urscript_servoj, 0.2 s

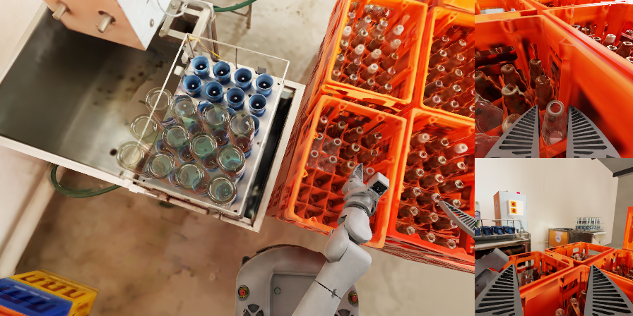R joints -66 -22 22 -88 23 7 56, 553 -304 946, 82 57 -7, 57 -82 0, 119. L joints 30 -6 34 -67 -2 36 -5, 634 -155 750, 61 -46 -64, -61 -79 0, 49. Base. Camera 442 270 1639, 24 2 -97, 5 -100 -1
servoj([-1.1575, -0.3918, 0.3887, -1.5299, 0.4069, 0.1221, 0.9733]) # right
rq_move(2) # right
servoj([0.5322, -0.1008, 0.5882, -1.1640, -0.0433, 0.6283, -0.0893]) # left
rq_move(152) # left
set_base([0.000, 0.000, 0.0000])

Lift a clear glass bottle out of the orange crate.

servoj([0.5272, -0.1045, 0.5885, -1.1482, -0.0436, 0.6186, -0.0889]) # left
rq_move(148) # left
set_base([0.000, 0.000, -0.0001])
